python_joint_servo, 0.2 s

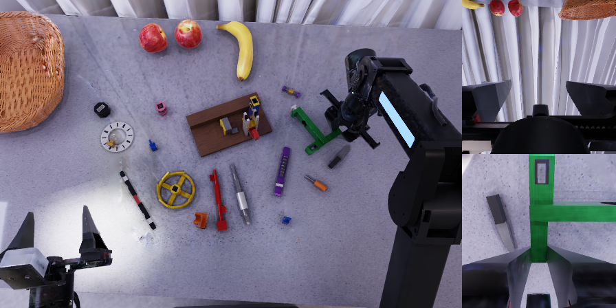R joints -3 141 112 -62 2 55, 461 -276 40, -2 -1 -100, 85 53 -2, 16. L joints 2 1 0 -1 -3 -1, 243 271 248, 100 9 -2, -9 100 0, 84. Camera 156 -5 766, 34 -1 -94, -3 -100 0
right.servo_j([-0.059, 2.457, 1.951, -1.080, 0.029, 0.960])
right.gripper.move(0.016)
left.servo_j([0.041, 0.014, 0.002, -0.013, -0.045, -0.011])
left.gripper.move(0.084)

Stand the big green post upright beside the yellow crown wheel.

right.servo_j([-0.050, 2.201, 1.766, -0.988, -0.002, 0.815])
right.gripper.move(0.000)
